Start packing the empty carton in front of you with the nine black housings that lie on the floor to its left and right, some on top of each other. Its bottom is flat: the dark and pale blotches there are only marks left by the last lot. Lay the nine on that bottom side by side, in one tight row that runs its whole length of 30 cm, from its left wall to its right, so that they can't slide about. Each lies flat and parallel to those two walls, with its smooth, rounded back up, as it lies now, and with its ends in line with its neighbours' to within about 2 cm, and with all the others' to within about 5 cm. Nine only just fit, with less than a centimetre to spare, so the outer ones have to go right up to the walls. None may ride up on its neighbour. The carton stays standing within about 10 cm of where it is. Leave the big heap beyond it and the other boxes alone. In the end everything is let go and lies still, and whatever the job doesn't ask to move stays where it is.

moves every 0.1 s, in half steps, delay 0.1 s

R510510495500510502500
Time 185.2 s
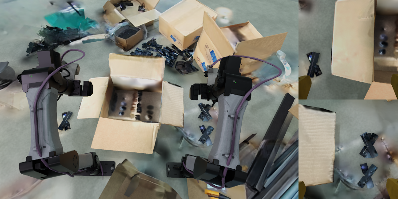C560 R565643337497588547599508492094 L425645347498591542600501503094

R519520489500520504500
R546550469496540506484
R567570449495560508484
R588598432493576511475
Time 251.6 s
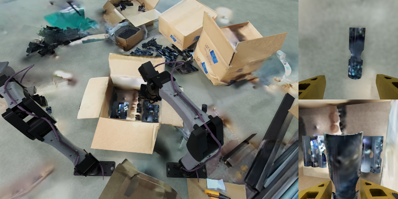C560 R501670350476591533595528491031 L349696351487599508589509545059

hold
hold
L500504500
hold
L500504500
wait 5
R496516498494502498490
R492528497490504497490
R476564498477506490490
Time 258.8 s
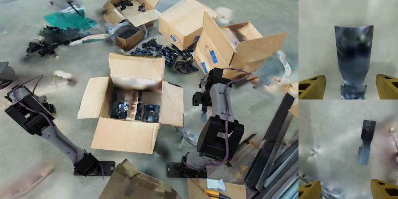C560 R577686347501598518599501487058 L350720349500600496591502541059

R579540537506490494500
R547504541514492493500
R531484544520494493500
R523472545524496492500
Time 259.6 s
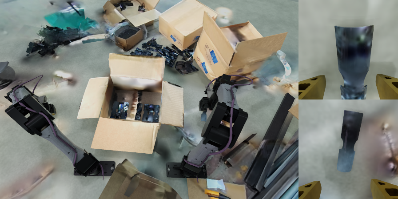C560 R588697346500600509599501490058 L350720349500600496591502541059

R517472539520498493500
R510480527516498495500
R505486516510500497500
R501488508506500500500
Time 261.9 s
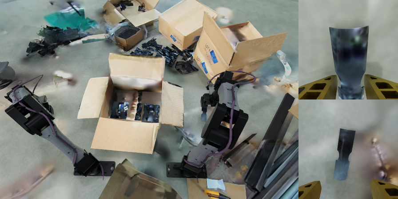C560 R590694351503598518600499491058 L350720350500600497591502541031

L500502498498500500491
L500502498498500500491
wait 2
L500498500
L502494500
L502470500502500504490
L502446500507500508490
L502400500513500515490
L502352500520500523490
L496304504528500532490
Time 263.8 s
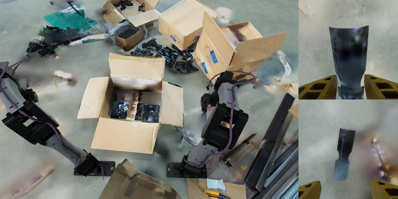C560 R590694351503598518600499491058 L349679350477596515589514542031

L535442508515504511490
L575446509515508509490
L603446513517510509490
L633446517519512507490
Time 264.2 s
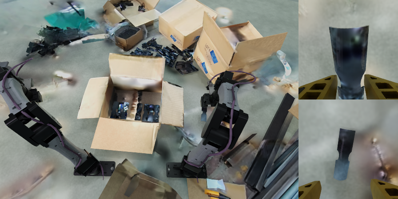C560 R590694351503598518600499491058 L358678350479597515591514539031

L648446520522512506490
L652450518522512502490
L651456516522510500490
L650460518522510496490
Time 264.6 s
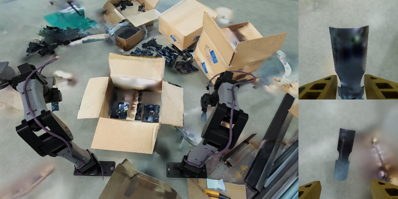C560 R590694351503598518600499491058 L384676352483596520595511528031

L652464518522510494490
L653464515521510491490
L653466515521508489490
L655468513519508485490
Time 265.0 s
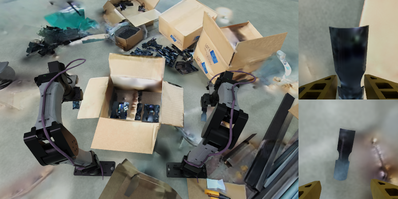C560 R590694351503598518600499491058 L412675355490596525599507515031

L655468513517508483490
L655470513515508483490
L655470513515510481490
L637470515513508483490
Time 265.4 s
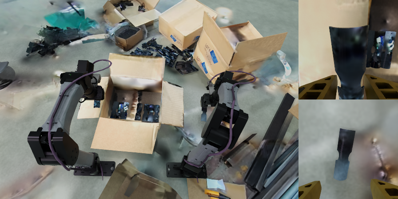C560 R590694351503598518600499491058 L440674356499596527600500503031

L620470520513508485490
L584468524513504487490
L558466522513502489490
L529464520513498491490
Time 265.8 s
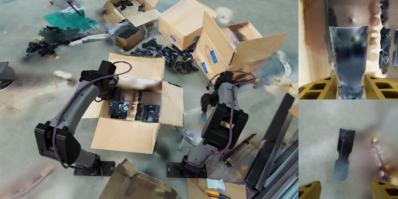C560 R590694351503598518600499491058 L459675356505597526600496493031

L515464519513496491490
L509468515513496491490
L507468514514496493490
L507468514514498493490
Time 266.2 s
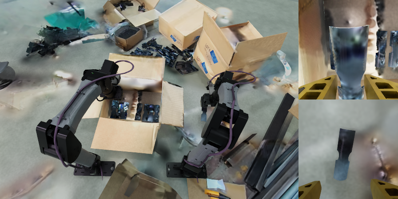C560 R590694351503598518600499491058 L461675356506596526600495494031

L507468514514498493490
L507470514514498493490
L507474510512498495490
L504478504508500495490
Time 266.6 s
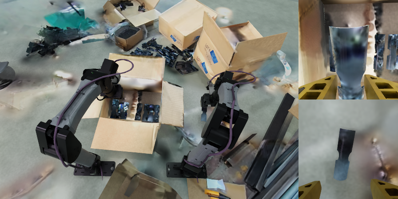C560 R590694351503598518600499491058 L461673358507596529600494495031

L502484502506500498490
L500492500
hold
L498504498
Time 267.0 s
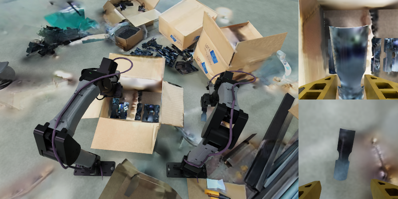C560 R590694351503598518600499491058 L462670358509594532600492495031

L498504498
L498504498
L498506498
L498504498
L498506498
L498504498
L498504498
L498504498
L506518498494500500490
L512530495488498501490
L530566494476498504490
L548600495464498506490
L566644493455498511490
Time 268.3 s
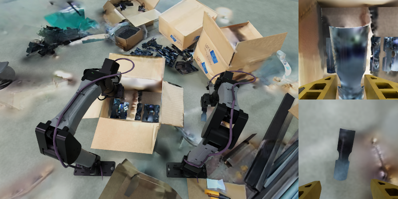C560 R590694351503598518600499491058 L464674358508596528600493495031

L572666495451498515490
L564666496461498515490
L552658500471498512490
L528626502484496507490
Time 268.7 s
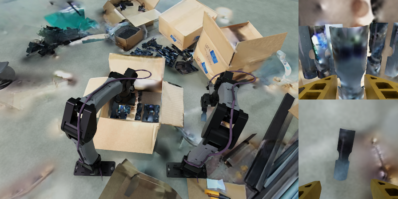C560 R590694351503598518600499491058 L475700357501600504600500494031

L514602499490496505490
L502572494492498503490
L499550492494498502490
L499534492494498502490
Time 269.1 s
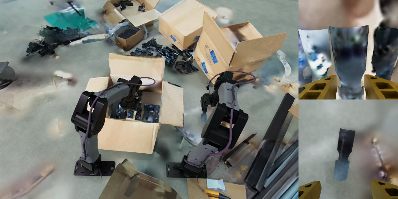C560 R590694351503598518600499491058 L478714357499600500600501495031

L497526488492500505490
L497522488490500505490
L497522486490500505490
L495520486490500505490
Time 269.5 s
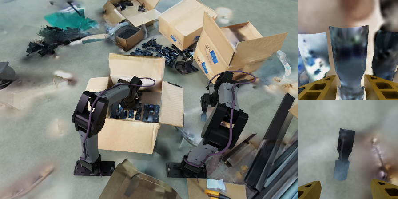C560 R590694351503598518600499491058 L478716357499600501600501495031

L497518486490500505490
L497516488492500505490
L497508490494500502490
L497502492
